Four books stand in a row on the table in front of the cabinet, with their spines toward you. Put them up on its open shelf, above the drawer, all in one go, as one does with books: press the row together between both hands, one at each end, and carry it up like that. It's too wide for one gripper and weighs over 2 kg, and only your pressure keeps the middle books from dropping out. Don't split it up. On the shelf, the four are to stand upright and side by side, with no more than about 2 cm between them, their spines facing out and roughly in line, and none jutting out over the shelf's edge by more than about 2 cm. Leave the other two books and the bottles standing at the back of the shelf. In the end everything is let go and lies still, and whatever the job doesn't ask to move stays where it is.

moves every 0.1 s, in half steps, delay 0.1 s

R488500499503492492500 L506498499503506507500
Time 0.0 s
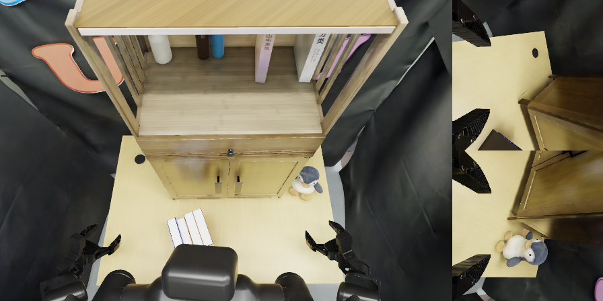C565 R600802304471558576593498536106e581734184 L381806301533560573592497460106e407743187

R479498499508486483500 L512498497507512514500
R454496495513468467500 L527498492514526529500e481468478
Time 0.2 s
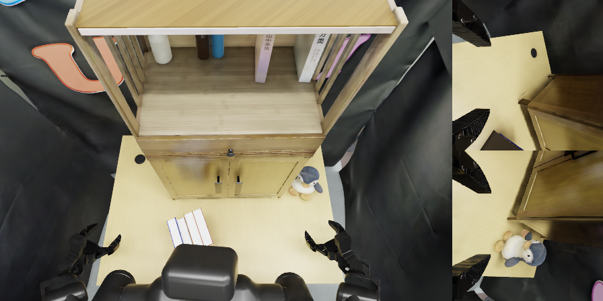C565 R599802304471558577592493539106e581733183 L381805302533560573591502458106e406743186

R432496492518454454500 L539496488521538541500e473460475
R419496492523446450500 L548498480524546546500
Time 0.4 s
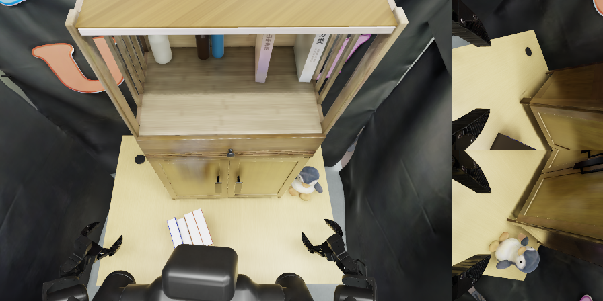C565 R594801303470558576583477550106e581732182 L384804302533559574584517449106e405740184

R416494491524442449500 L548498480524546546500
R415496489526440452500 L548496484526544545500
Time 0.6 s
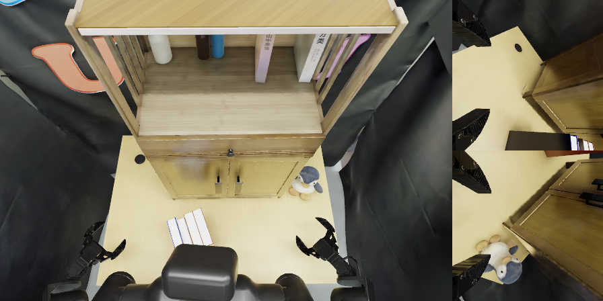C565 R586801303466557574565457563106e582730182 L389803300535558574570536439106e403737183

R415496489527440454500 L547494487528544546500e474476497
R415496489530438455500 L548494484530544545500e472478498
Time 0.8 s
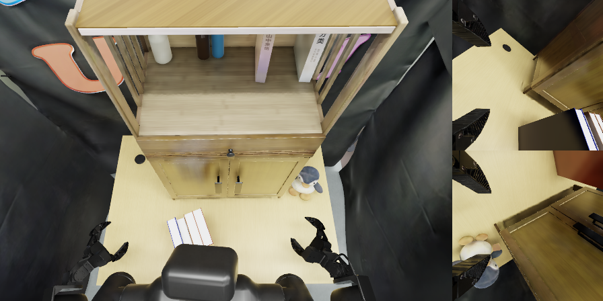C565 R577800302460557572540441570106e584729183 L393802299537556574552554434106e402736182

R414490492531438459500 L550494483529546544500
R413488494535438461500 L548492484531542543500
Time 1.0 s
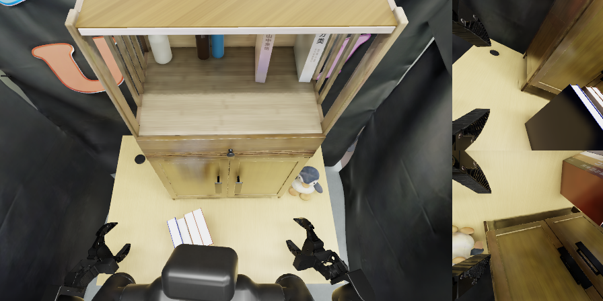C565 R568800301453556568513428569106e586729184 L399802298540554574530569434106e399734182

R409486494538436464500 L546486489534540544500
R404486494540436468500 L549484490536540543500
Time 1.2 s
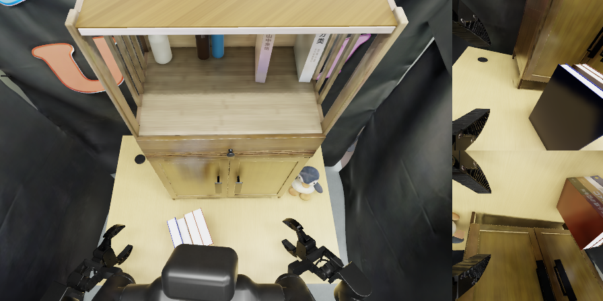C565 R560799300446555564487420559106e589730187 L404801296543552574507580440106e400734182

R403484495544434471500 L549482492537540542500e512500492
R398482495546434476500 L552480493541538540500e514492487
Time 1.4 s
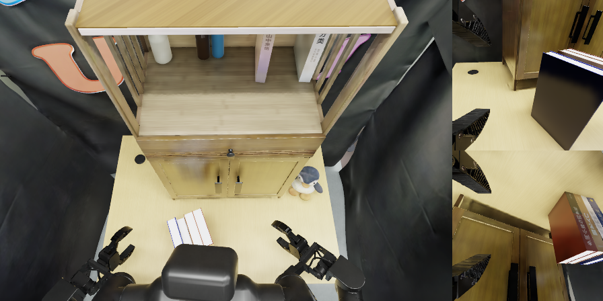C565 R550798299438553558465415540106e590732190 L409800295546549574485586452106e402735181

R396482496548434480500 L558482486540538539500
R388482493549434486500 L561482484540536539500
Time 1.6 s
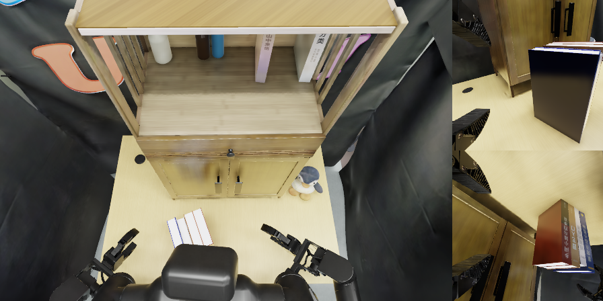C565 R540797298430550551450415515106e592734194 L414798294549545574466589469106e403734180

R383482491551434491500 L564482485541536536500
R373482489553434499500 L572480484543534531500e497462475
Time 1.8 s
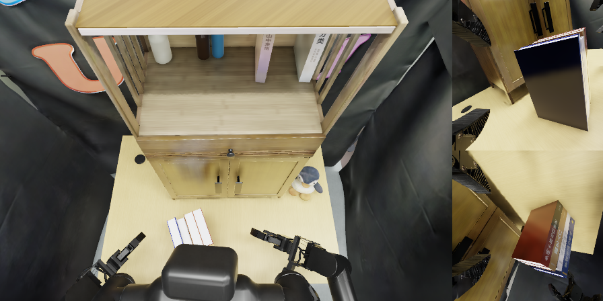C565 R529796297421545542445417487106e594736199 L420796293553541574450586488106e406733178

R367480485551434505500 L577482481544534528500e489458476
R377482483540444510500 L578488474535530519500
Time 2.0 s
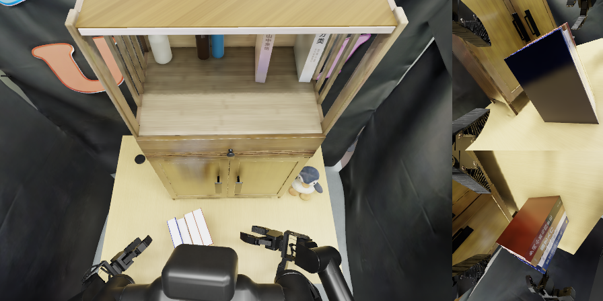C565 R517794296413539530451423459106e596738206 L426794292557535574440579509106e406730176

R389484486529452515500 L568486481529522511500
R423492492517468512500 L546490489518512505500e488484497
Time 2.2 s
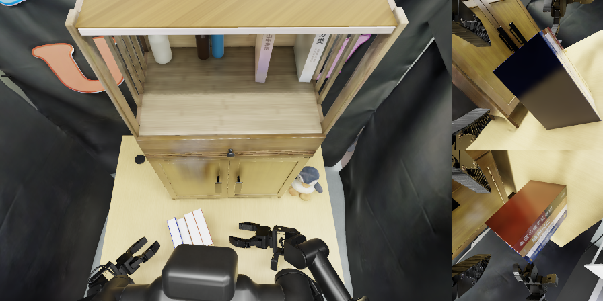C565 R505792294407532517464428440106e597741214 L434793290563530572436573525106e406727174

R453496498506482508500 L530494493509506500500e474482501
R478498499503492505500 L514502491
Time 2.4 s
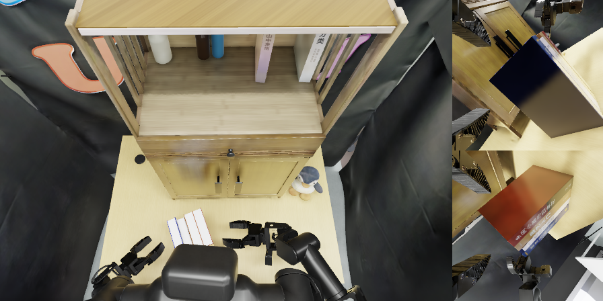C565 R498792294404527509473430434106e596744219 L437791289564526572436570532106e406727174

R494500501 L506504495
L503502496
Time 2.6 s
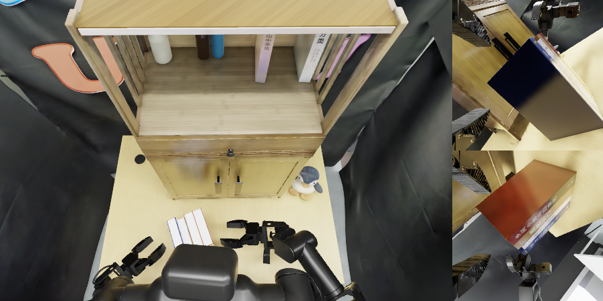C565 R496792294404526508476430433106e595745221 L438791289565525571437570533106e404726174

hold
hold
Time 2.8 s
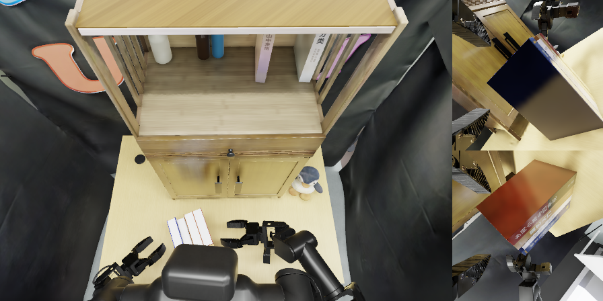C565 R496792294404526507476430433106e595745221 L439791289565526571437570533106e404726174

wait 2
R485502501 L513504500
R472506502 L525506501
R450512502500502500500 L546510505
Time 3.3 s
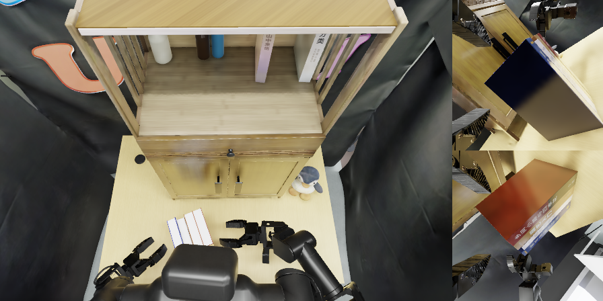C565 R495792294404526508476430433106e594746221 L440792288565526571437570533106e405726174

R435518504 L562514506500502500500e491510509
R453510498 L545506506e481504511
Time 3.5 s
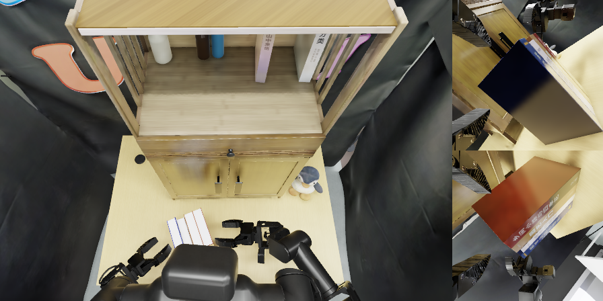C565 R489794295404526509475430433106e592748222 L445794288565527571436570533106e405727174

R454508502498502501500 L545508501
R449516504 L551512505
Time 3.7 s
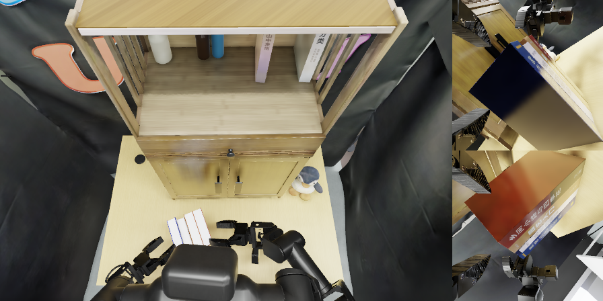C565 R484795295404526509475430433106e589751223 L450795289566527570437570533106e404727175

R457508498 L539508504e495512509
R471506500 L527504505501502497500e485508511
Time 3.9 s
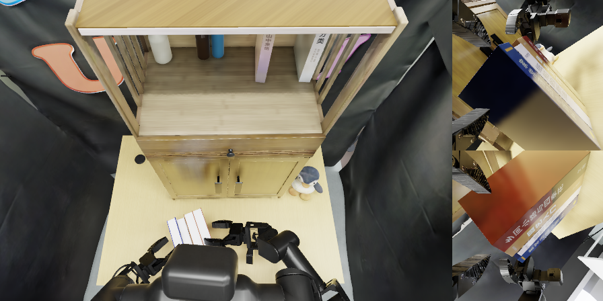C565 R479796295404526509475430433106e586753224 L455796289566527570437570533106e405729176

R473508504499502498500 L528508502
R471502496 L527502505
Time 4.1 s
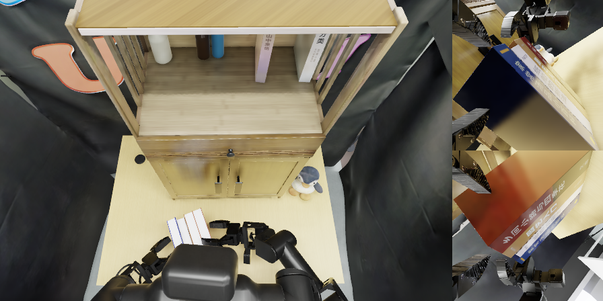C565 R477797295404526510474430434106e584754224 L457797289567526570437570534106e403729177

R475496490499500503500 L523496507
R481490487500498504500 L519490507503502496500
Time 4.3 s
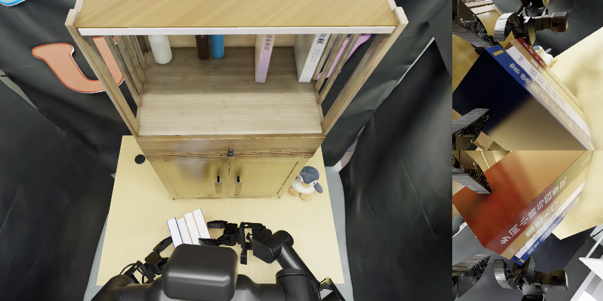C565 R474797295404526510474430434106e583755225 L459797289567526569437570534106e404730177

R482486486499496507500 L516484506504502494500e486504509
R478480482497496508500 L518480505504502494500e485502509
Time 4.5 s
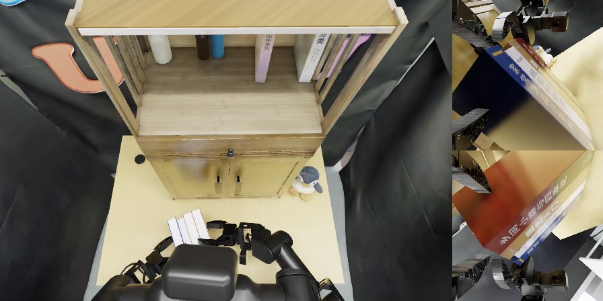C565 R474797295404526510474430433107e583755225 L460797290567526569437570534106e404730177

R475476479498494510500 L522476505506504493500
R471472476496494511500 L524474504505504491500
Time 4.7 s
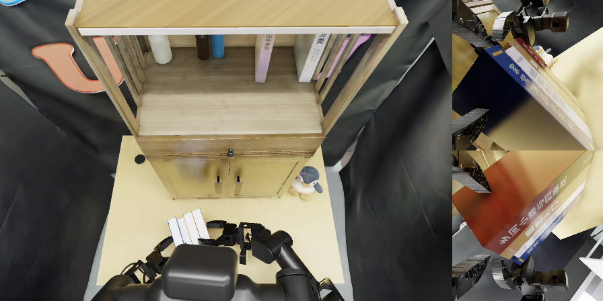C565 R474797295404526510474430433108e582755225 L460797290567526569437570534106e402730178

R469468472497494512500 L529470504506504490500
R469468472497494512500 L527470505506504490500
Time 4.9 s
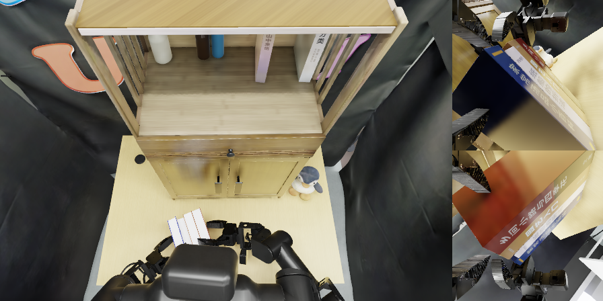C565 R474797295404526510474430433108e582755225 L460797290567526569437570534106e402730178

R469470472497494512500 L527470505505504491500
R469470472497494512500 L527470505505504491500
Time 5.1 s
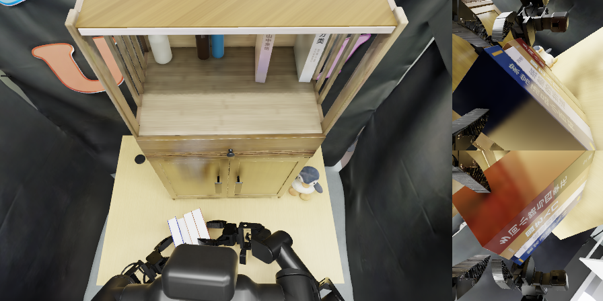C565 R474797295404526510474430433108e582755225 L460797290567526569437570534106e402730178

R469470472497494512500 L527470505505504491500
R469470472497492512500 L526470503505504491500
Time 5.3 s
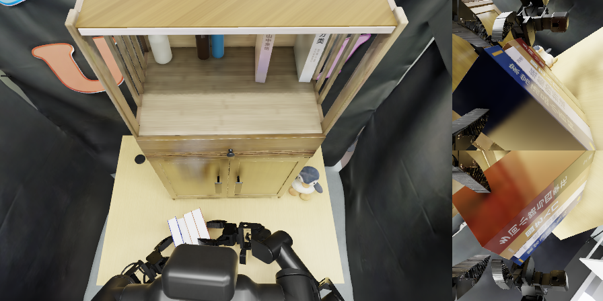C565 R474797295404526511474430433108e582755225 L460797290567526569437570534106e402730178

R469470472497492512500 L526470503505504491500
R469470472495494513500 L526470503506504490500
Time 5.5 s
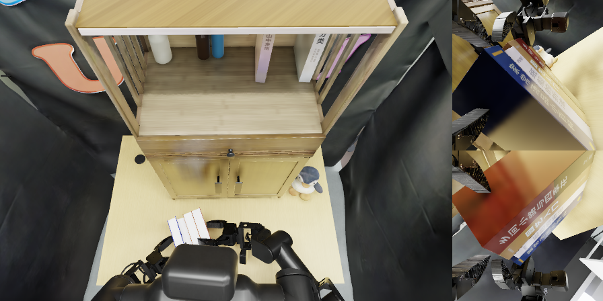C565 R474797295404526510474431433108e582755225 L460797290567526569437570534106e402730178

R470470470494494511500 L526470503506504490500
R470470470494494511500 L526472503505504491500
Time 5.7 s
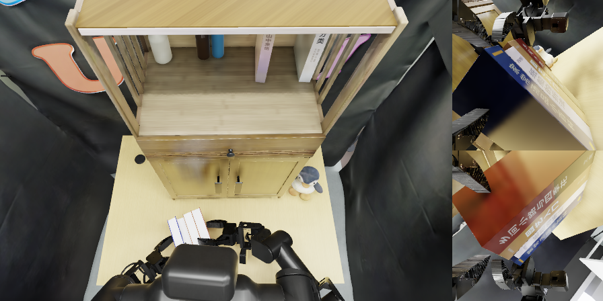C565 R474797295404526511474431433108e582756225 L460797290567526570437570534106e402730178

R470470470495494513500 L527472505505504491500
R470470470495492513500 L527470505505504491500
